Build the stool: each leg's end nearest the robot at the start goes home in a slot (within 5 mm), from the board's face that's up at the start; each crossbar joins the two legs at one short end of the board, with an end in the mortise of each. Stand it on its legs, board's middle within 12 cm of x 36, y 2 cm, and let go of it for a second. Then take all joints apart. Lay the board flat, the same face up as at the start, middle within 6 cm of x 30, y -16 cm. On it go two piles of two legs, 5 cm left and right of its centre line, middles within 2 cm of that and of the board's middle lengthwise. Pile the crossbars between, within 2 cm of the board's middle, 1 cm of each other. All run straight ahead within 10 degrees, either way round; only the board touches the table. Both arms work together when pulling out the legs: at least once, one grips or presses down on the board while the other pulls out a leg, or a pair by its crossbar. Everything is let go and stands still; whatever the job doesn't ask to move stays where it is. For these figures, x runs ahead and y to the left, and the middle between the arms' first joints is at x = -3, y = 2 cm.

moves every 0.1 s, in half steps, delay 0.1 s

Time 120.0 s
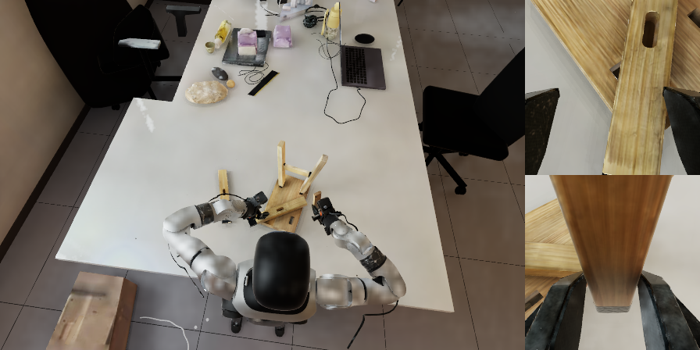C559 R551732363475551583591484537026e590711291 L507749366555573540558501418053e445698325

R472504501 L451492515501456494500
R456506505 L449492515503456494500
R448510503498498498490 L450492517504456496500
R444514502 L450492517502456496500
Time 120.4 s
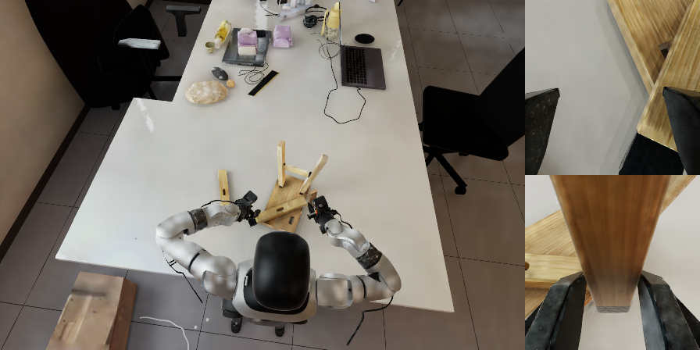C559 R545731364475549583591484537026e587714296 L496749368542572555579501438053e441698320

R442516500 L448494517502454496500
R442514502 L445496516502454496500e488510479
R442514504498498496490 L445496516504454496500
R442514504 L444490520504454496500
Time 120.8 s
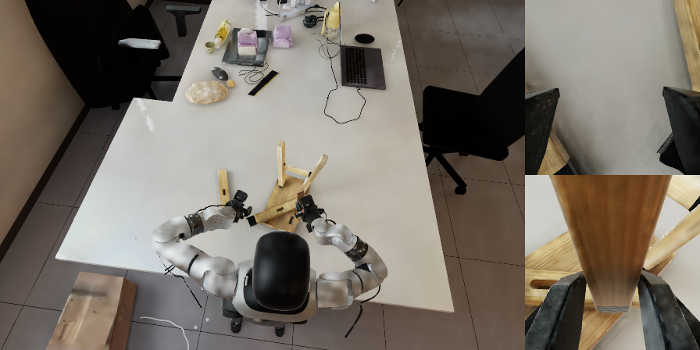C559 R535732366475549583591483537026e581718304 L486751370526573563592501461053e439699317

R442514504497500494490 L444488522506454497500
R444512504 L446492518504456498500
R454510503 L451496513502462498500
R462510502 L457496512502468498500
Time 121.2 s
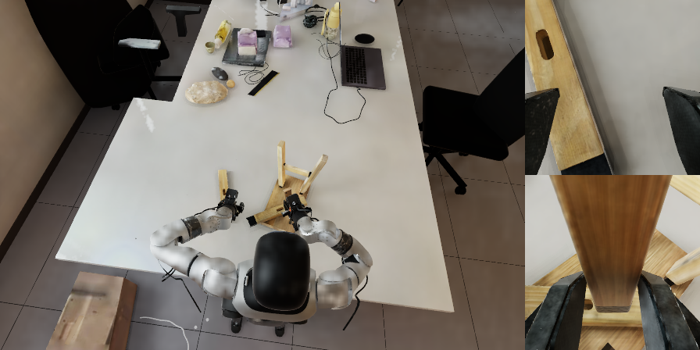C559 R526733367476550583591483537026e575721311 L478750372512572569598501482053e438700315

R474506501 L469496509502478498500e497512490
R476504500 L475496509502482498500e497514490
R478502500 L477492510504484500500
R472500501 L479490512504484500500
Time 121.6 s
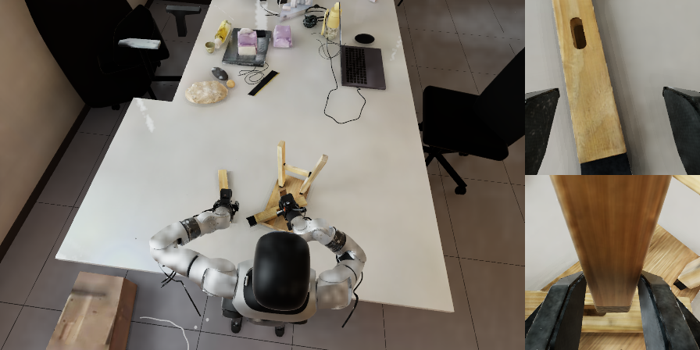C559 R523734367477551583591482537026e571722313 L473751373503572569600501494053e438702314

R476500500 L481494508504484498500
R476500502 L481496506502484498500
R476500502 L481496506502484498500
R480498502 L484496506502486498500
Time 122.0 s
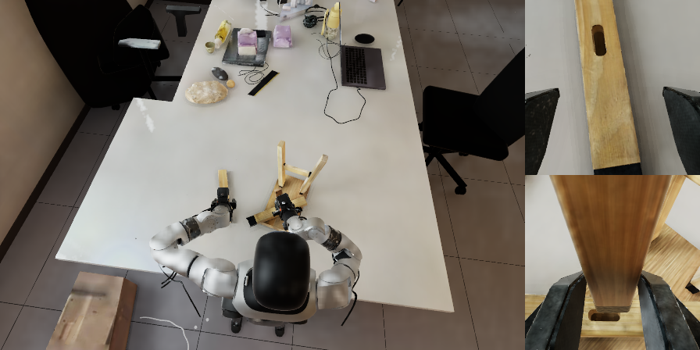C559 R519735367476552582591482537026e569722315 L470750374497572570600502502053e438702314

R486496501 L490496503502490498500e499514494
R490496501 L494498503502494498500e499512494
R492494501 L496494504
R492494501 L497490508
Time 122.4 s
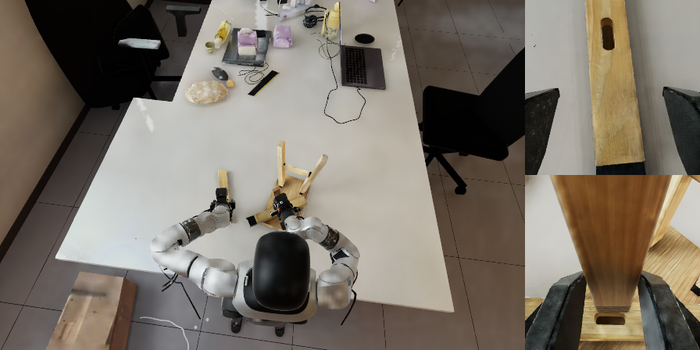C559 R518735368476552582591482537026e567722315 L469751373495573569600501507053e438704313

R492494499 L496492504
R494496499 L496494504
R496498500 L498496502
hold
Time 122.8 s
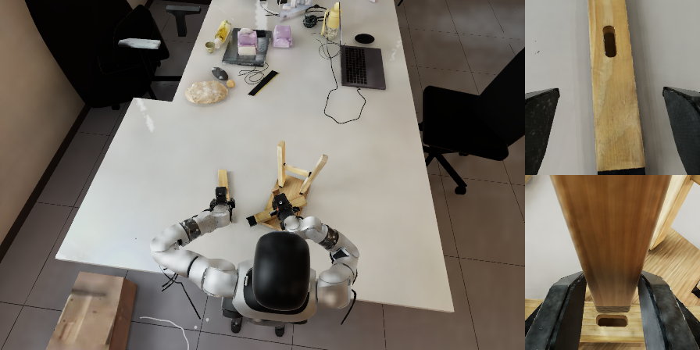C559 R517735368476551583591482538026e567722316 L469750374494571570600500508053e438704313

hold
hold
hold
R500504498 L498520522500496500500
R502508498 L498536540500492500500
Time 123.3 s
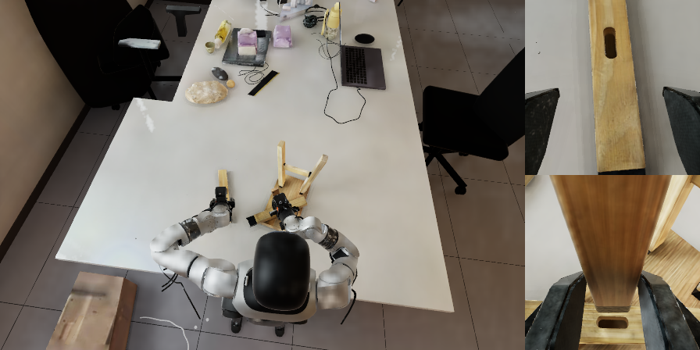C559 R517734368476551583591481538026e567722316 L469751375494571570600500508053e439705314

R504510498 L495544549498490500500
R504508498 L493530529498494502500
R506510497 L494528519e517530506
R506510497 L500528516500498502500e518532502
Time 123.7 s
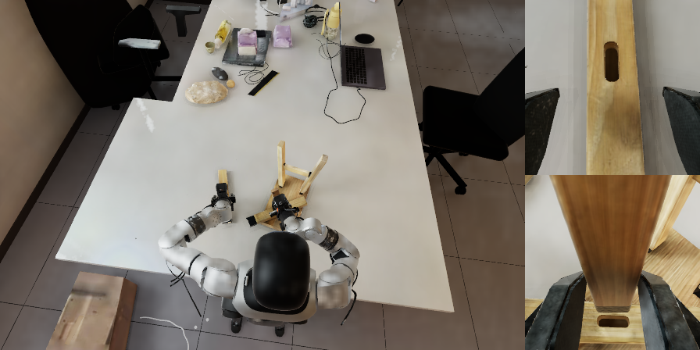C559 R517735367476550583591481538026e567723315 L468756381491571570599500513053e442709317

R506512497 L502530518
R504510498 L494516521502496502500
R504510498 L499518510
R506508497 L503518506
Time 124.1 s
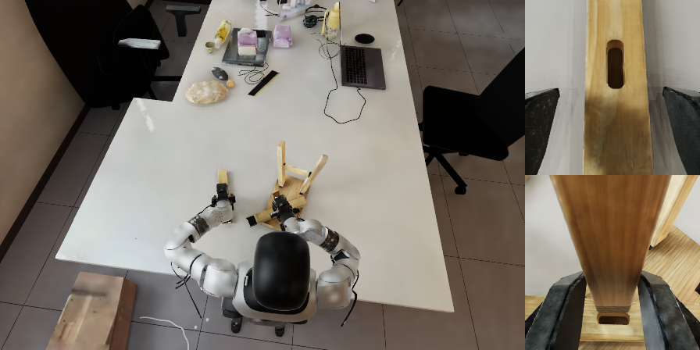C559 R518737367475550583591482538026e568723314 L467761384489571569599501515053e444713318

R506508497 L504518502
R504508498 L506522499
R504510498 L504522500e510522495
R504508498 L506516499e510520495
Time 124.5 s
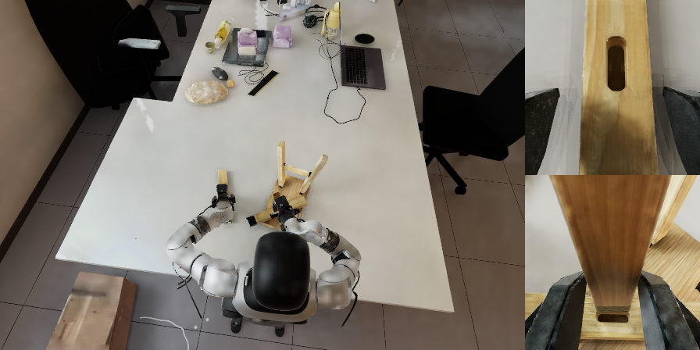C559 R518738367475550583591481538026e568723313 L467763384489571570599501515053e445715318

R504506498 L506508499
R504504498 L502498504
R504504498 L506502499
R504504498 L506502499
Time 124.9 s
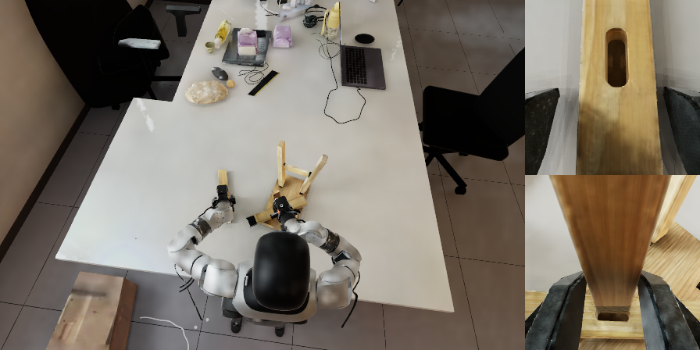C559 R518738367476550583591481538026e569724313 L467765384489571570599501515053e446717317

R502504498 L506502499
L506502499
hold
hold
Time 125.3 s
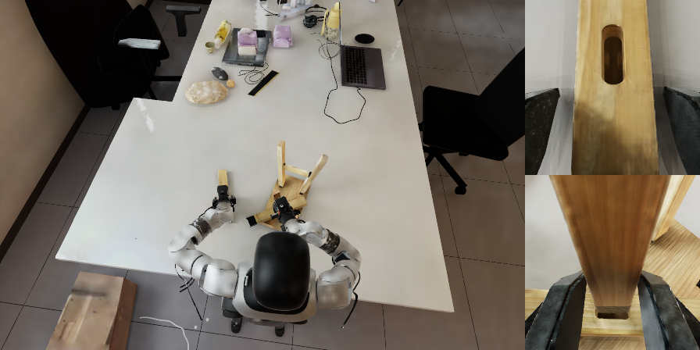C559 R518739367476551583591481538026e569724313 L468765384489571569599501514053e446717317

R502504500
R504508498
R502510498
R502510500
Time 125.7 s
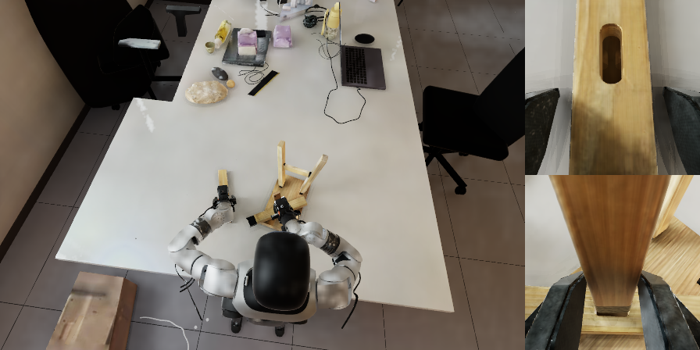C559 R519740366476551583591481538026e569724312 L468765384490571569599501514053e446717317

R500510502
R502512502
R502512502
R502510502
